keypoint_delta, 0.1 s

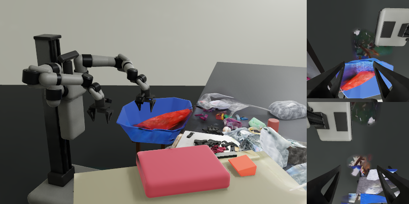R -296 734 1706, 0 100 1, 94 1 -33, 89. L -48 732 1869, 0 100 0, -95 0 32, 71. Base. Camera 841, 0 34 94, 100 0 0

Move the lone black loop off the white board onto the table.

R500500500504500499495500502 L500500500504500499496500501 B510499498
